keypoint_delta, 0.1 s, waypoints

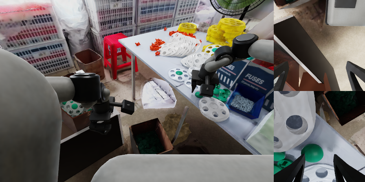R 281 443 428, 0 100 0, -96 0 28, 43. L -116 458 276, 0 100 -3, 0 -3 -100, 89. Base. Camera 468, 0 72 70, 100 0 0

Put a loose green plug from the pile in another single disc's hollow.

R502500500504499499495499502 L500500500 B500500500
